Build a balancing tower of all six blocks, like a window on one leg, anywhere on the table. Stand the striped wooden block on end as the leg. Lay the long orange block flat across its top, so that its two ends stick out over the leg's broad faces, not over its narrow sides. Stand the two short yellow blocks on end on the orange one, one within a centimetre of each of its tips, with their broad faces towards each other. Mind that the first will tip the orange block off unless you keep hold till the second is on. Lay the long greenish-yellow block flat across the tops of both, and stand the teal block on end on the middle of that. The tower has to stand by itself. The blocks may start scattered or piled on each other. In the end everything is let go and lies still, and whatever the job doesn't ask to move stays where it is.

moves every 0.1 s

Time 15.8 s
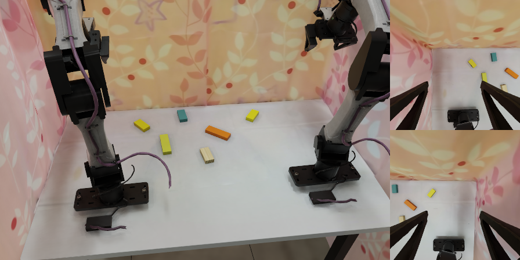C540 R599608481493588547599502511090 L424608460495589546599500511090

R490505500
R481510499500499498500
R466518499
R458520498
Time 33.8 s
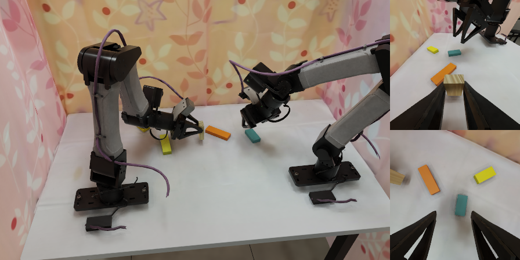C540 R546663457476588542584498554060 L506666455594533512513499401029

R444507510501464504500 L499514499
R447507508501466505500 L499512499
R451507506501468505500 L499511499
R461509504501474504500 L499510499
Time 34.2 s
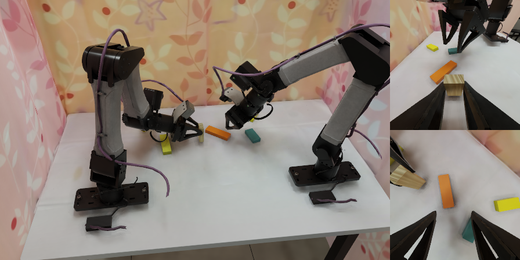C540 R532667461464587533565499576060 L506668456594533512513499401029

R468511503501479504500 L499509499
R479511501500486503500 L499508498
R486509500500491503500 L499507498
R491504499500494503500 L499507498
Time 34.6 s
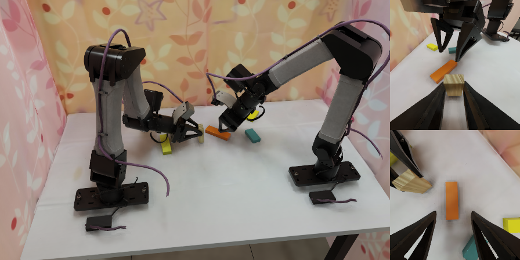C540 R526671462459587529555498583060 L506669456594533512513499401029

R493502498500496503500 L499507497
R496502497499497502500 L499506497
R498503496498498501500 L499506497
R499504495497498501500 L499506497
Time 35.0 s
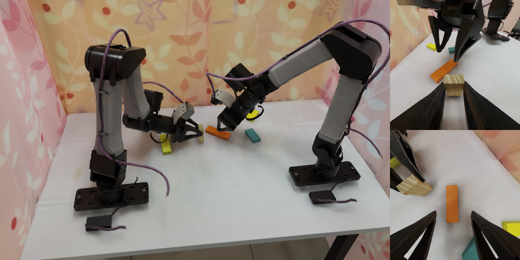C540 R525670463458586530555498584060 L506669456594533512513499401029

R499504495497498500500 L499505497
R499504496498498500500 L500503497
R500503497 L500502498
R500501498 L500502498
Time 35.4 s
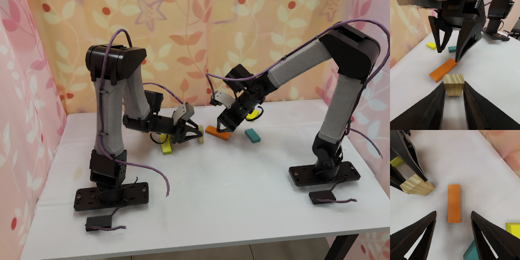C540 R525671462457586527553500585060 L506670456594533512513499401029

L500502498
L500501498
L500501498
L500501498
hold
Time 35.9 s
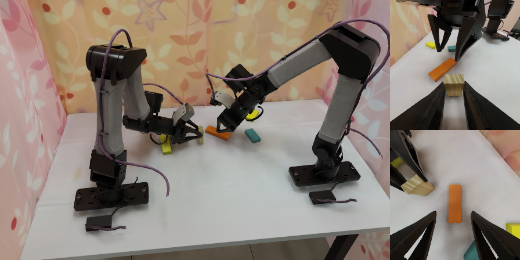C540 R525671462457586527553500585060 L506671455593534512513498401029

hold
hold
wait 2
L500500500500499500538
L500500500500499500538
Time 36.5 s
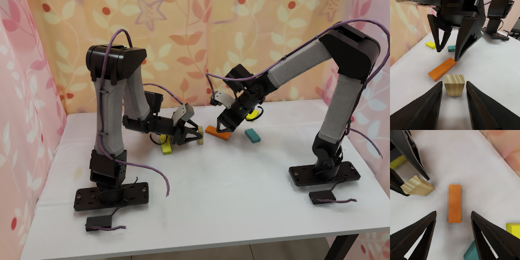C540 R525671462457586527553500585060 L506671455593533512513498401053

R499506501 L491495499500499501526
R497511503 L483491499
R494517505 L470483496
R493521506 L462477493
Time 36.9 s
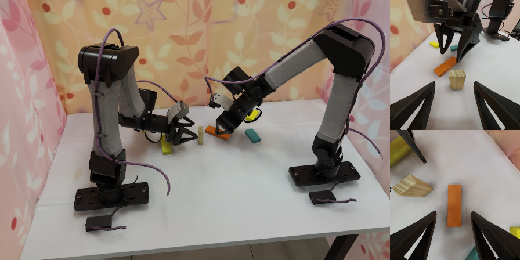C540 R524674462458587526553500585060 L500667456593534515517499401066

R492519506 L456476488
R491516506 L454477482497504500500
R492510505 L457478481496505500500
R494507505 L461477478496505499500
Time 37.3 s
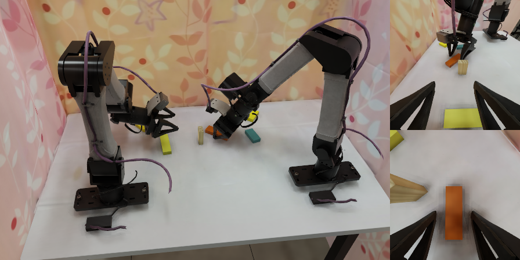C540 R522680464458587526553500585060 L483660457592535519519503402066

R496504504 L469479474495506498500
R497502503 L474479473495506497500
R498501501 L480480475495506497500
R499501501 L484482478495505496500
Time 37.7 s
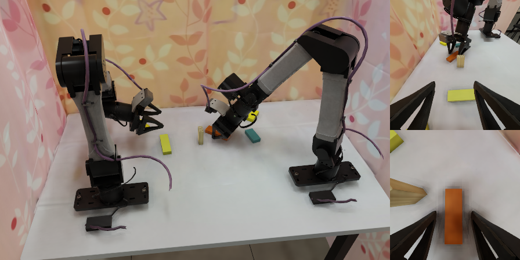C540 R521680464457586527553500585060 L473656455592537517517503401066

L490484480495504496500
L493486484496503497500
L497488488496502497500
L499491491496501498500
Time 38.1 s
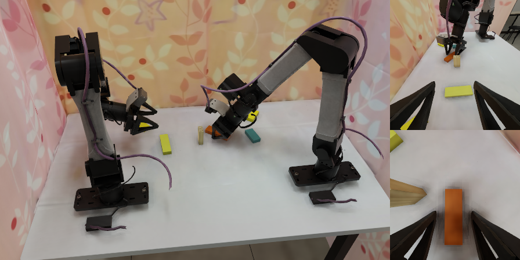C540 R521680464457586527553500585060 L471653452592535514514503401066

L501493493496501498500
L500494495496501498500
L500494495496500498500
L500494496495500498500
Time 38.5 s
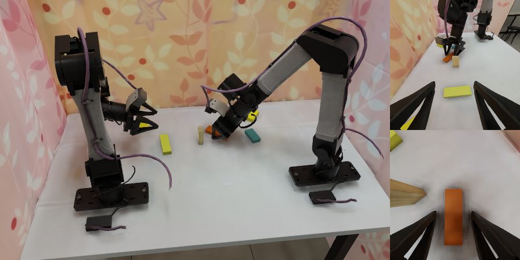C540 R521680464457586527553500585060 L471653451593535513513502401066

L500495496496500498500
L500495497497500499500
L501497498
L501499499
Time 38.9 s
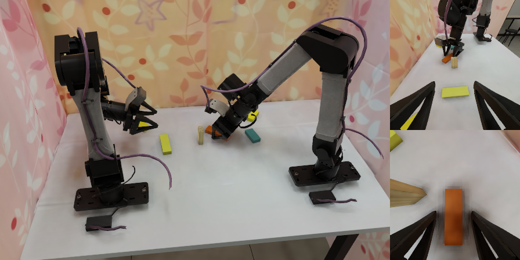C540 R521680464457586527553500585060 L471652450593534512513499401066

hold
hold
hold
R500500500500500500460
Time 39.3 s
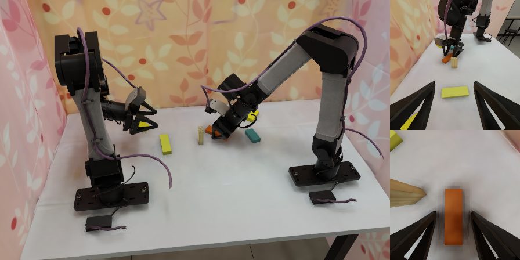C540 R521680464457586527553500585050 L471652450593534512513499401066

R500500500500500500460
R500491500500500500471
R500481500500500500484
R503466498500497500484
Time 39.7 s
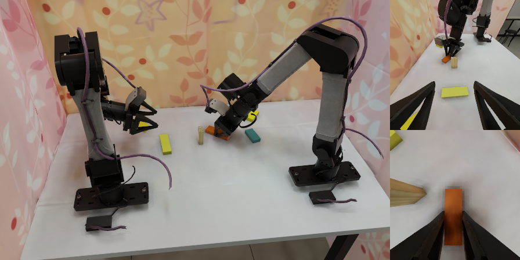C540 R522679464458587526553500585028 L471652450593534512514498401066

R505451498500495501484
R501446492500485501490
R498451485499475500490
R490466477498467498490
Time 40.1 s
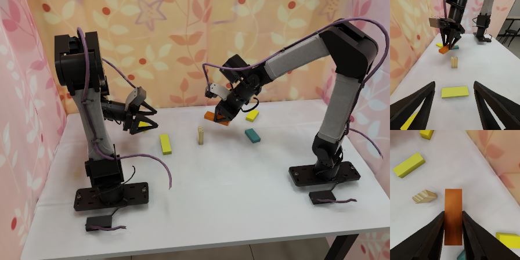C540 R520664465452585524542498591028 L471652450593534512514498401066

R485478472497464497490
R481484472497464498490
R480490473497466498490
R480497472496469498490
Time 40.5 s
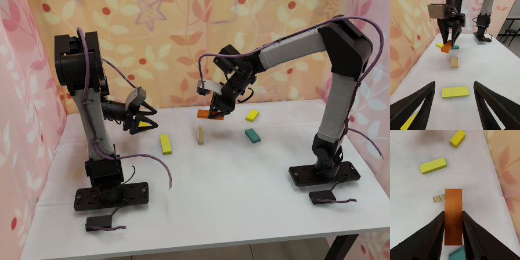C540 R513658461449586509513498599028 L471652450593535512514499401066

R480499473496472498490
R482503478497478499490
R484506481497484500490
R489507485497489500490
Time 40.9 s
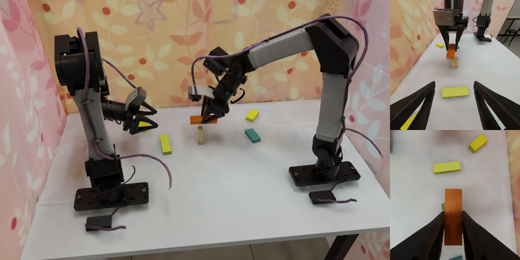C540 R508661457451587498494499600028 L471652450593535512514499401066

R491505488497493501490
R493499492498495502490
R493495493498496503490
R494494494498497503490
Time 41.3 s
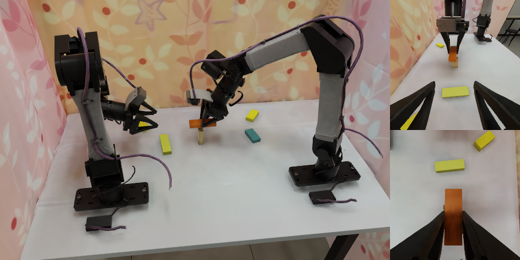C540 R507663456452587496491499600028 L471652450593535513514499401066

R494494494498497503490
R494495494498497503490
R495495494498497503490
R495495494499497502490
R497496496
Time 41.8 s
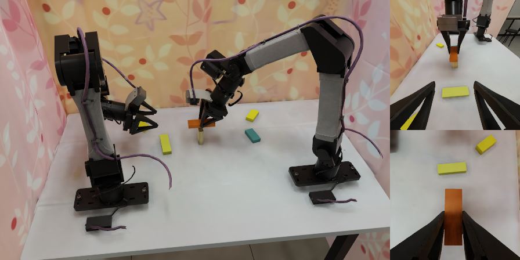C540 R506662455450586494489500599028 L471652450593535513514499401066

R498497498
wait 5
R502502500
R502504500
R502507500
R502509500
R503511499
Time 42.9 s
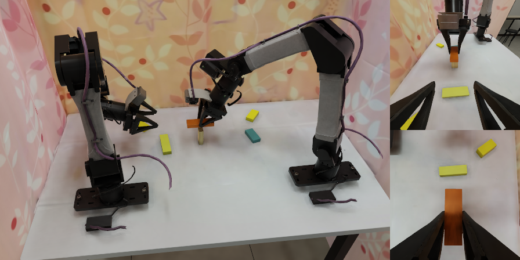C540 R505661455449586494488500599028 L471652450593535513514499401066

R503513499
R504515498
R504515499
R503513499
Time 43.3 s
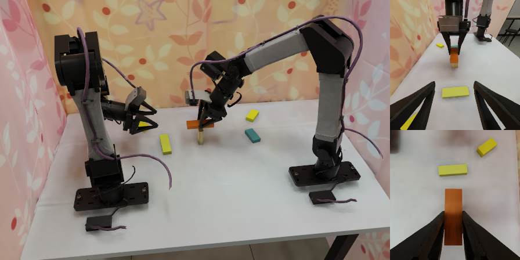C540 R505662454449586494488500599028 L471652450593535513514499401066

R503512499
R503511499
R504511498
R504511498
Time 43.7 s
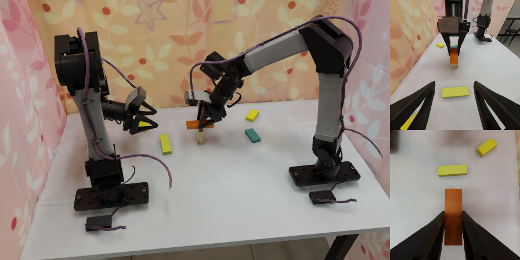C540 R505663455449586494488500599028 L471652450593535513514499401066

R505511498
R503508499
R502504500
hold
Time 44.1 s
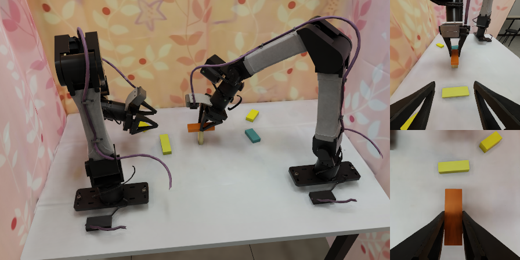C540 R506665454450586493488501599028 L471652450593535513514499401066

hold
hold
hold
R500500500500500499539
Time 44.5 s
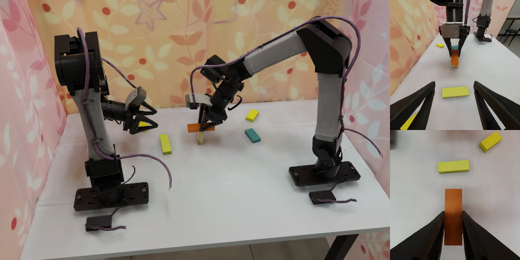C540 R506665454450586493488501599028 L471652450593535513514499401066

R501500500500500499539
R503489501500500499526 L498501502499503505500
R506479502 L497503504498505510500
R519471509501493493500 L494506508498510518500
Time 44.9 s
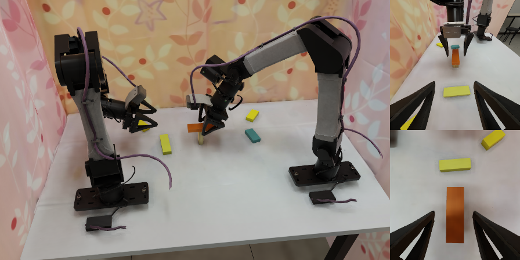C540 R507665454452587492487502599066 L470651452592538511512501401066

R529463517503486488500 L493510508497514525500
R544473527507478481500 L490515508496517533500
R558492527509471472500 L487521507495519539500
R569514524510466465500 L484525508496520544500
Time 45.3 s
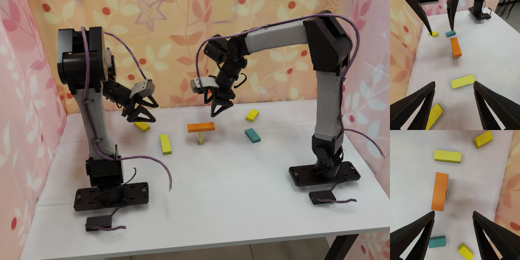C540 R515656465465593494470494595066 L470652457578562499493507400066

R575524523511463461500 L481527508497520546500
R573519524514463464500 L477527509501519548500
R567512528517464467500 L474526511504519548500
R559508528518467472495 L472524514508518547496
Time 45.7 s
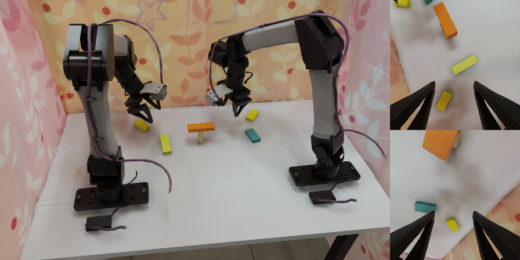C540 R534662474497600502439496579065 L469656460545589489469505405065

R556509527518470474495 L471522517511518546500
R550508525517474479500 L471520520514517543500
R541502528518476484500 L472517524517517541500
R529499527517481489500 L473514527519516536500
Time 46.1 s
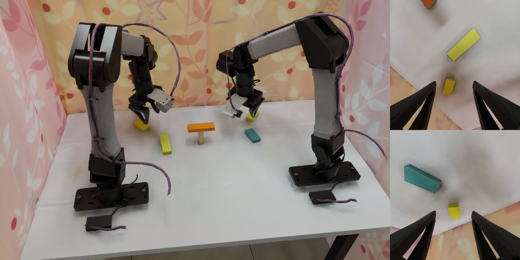C540 R548669479514598516421501562062 L465661463509600496450501414063

R522501525515484492500 L475514525519515533500
R514503519511490494500 L476513523518513529500
R509502514507494496500 L480509524518512525500
R505497510506497498500 L482507524517510521500
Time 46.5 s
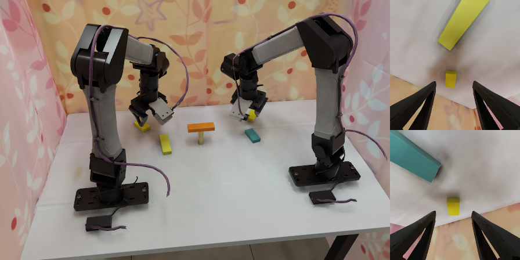C540 R551671484516595526416499554062 L461667466486599509438498421063

R505496506504498498500 L485507524516508517500
R507496503502499497500 L487506521513505513500
R507495502501500497500 L490505518510503509500
R507494501501500497500 L492502515508502507500
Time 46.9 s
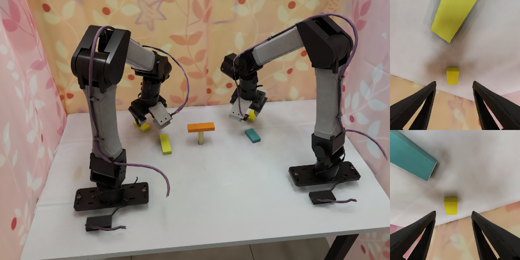C540 R551672485515595528415498552062 L459670469479596518434499425063

R507494501501500497500 L494501511506501506500
R506495500 L494500509505501506500
R505495500 L494500507504501506500
R503496499 L494500506503501505500
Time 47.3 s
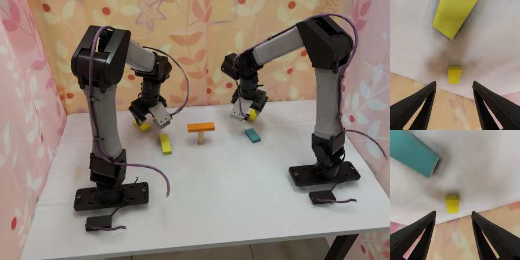C540 R552671485517594529415500552062 L459670470478595520434500425063

R502496499 L494500505503501505500
R500497500 L495499505502500505500
L496500503502500503500
L498500502
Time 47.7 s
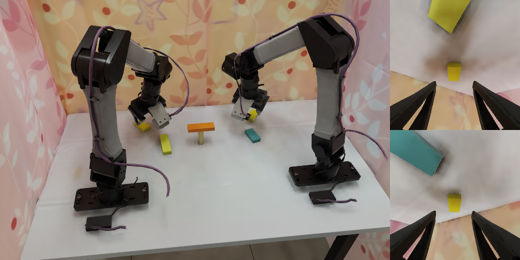C540 R553670484518594528415501552062 L458670471474594523434500425063

hold
R498499501
hold
hold
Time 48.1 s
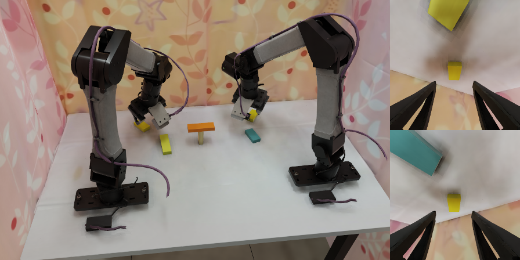C540 R553670485518594529415500552062 L458669471474594523434500425063

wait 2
R501506502 L499507500
R502511503 L498512501
R503518505 L496519503
R504525506 L495523505
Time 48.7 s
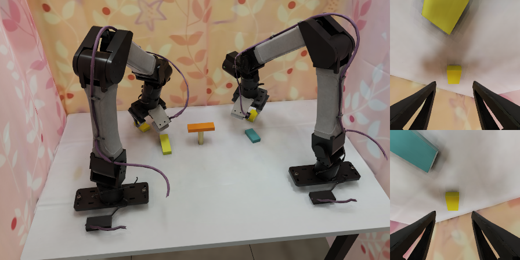C540 R553671486517594530415498553062 L457673471474594523433499426063

R506530504 L495522506
R506532503 L495519507
R504527502 L496513507500500499500
R502522501 L497510507
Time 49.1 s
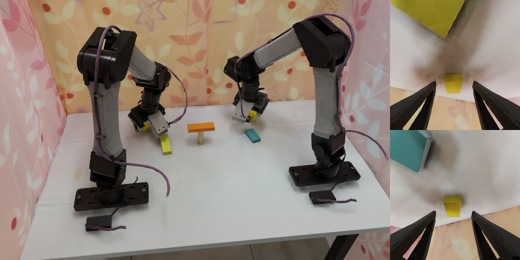C540 R554676488517594530415499553062 L456679472473594522433498426063

R501518499 L498506505
R502516497 L499503504
R503515496 L499501503
R504515495 L499501502
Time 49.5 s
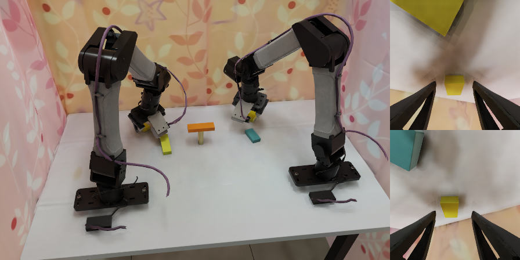C540 R554676489516594531415497552062 L456680473473594522432498426063

R504515494497500498500 L499501501
R504515494497500498500
R503513495
R501507497
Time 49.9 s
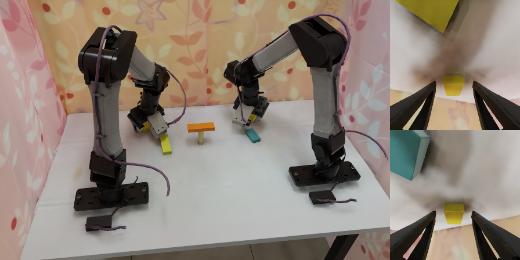C540 R555680488518594529415501553062 L455680473473594522433498426063

hold
hold
hold
hold
hold
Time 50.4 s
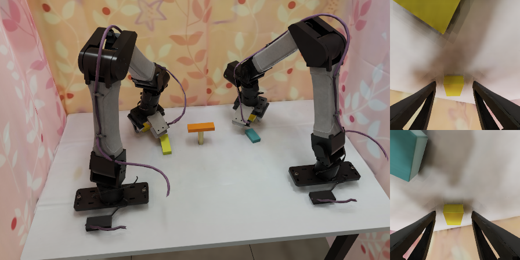C540 R555680488518594529415500553062 L455680473474594522433498426063

R500500499500500500460 L500500502501500500460
R500500500500500500460 L500500501501500500460
R500489499499501501470 L501489501500499499469
R499477499499501501483 L501478499499499499483
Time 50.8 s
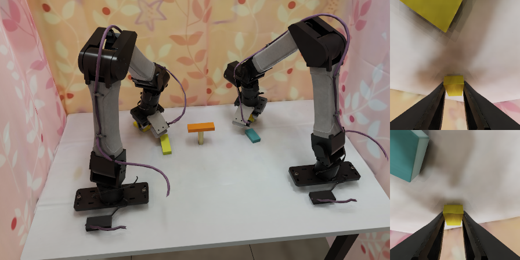C540 R555680487519594528415501552029 L456679473474594522433499426029

R492464492492506506484 L509465494493494492483
R484452487485511512484 L516456489488489485483
R476450480478518519490 L524455481483483476490
R474456469471522523490 L529460470478479470490
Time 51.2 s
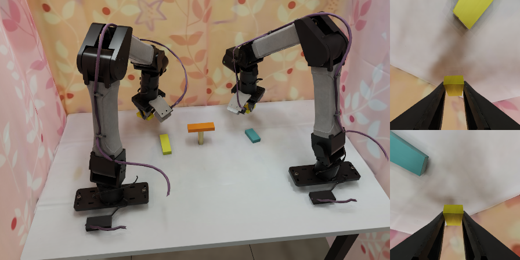C540 R549669487508598516420497560028 L460668475487598513440503420029

R474464457466524526490 L534468461474477465490
R472468452464525529490 L538470458473476462490
R468468452465525532490 L542471460475476459490
R463464455467526536490 L545470462477476457490
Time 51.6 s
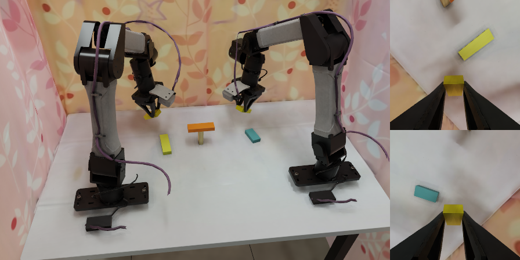C540 R542663477481597486437500578028 L469661468522597492460502408029

R459459459471526539490 L547466466481476455490
R459457460473526542490 L548462469484475453490
R457457467478525542490 L546461471488476454490
R456457474482524543490 L545461478492477455490
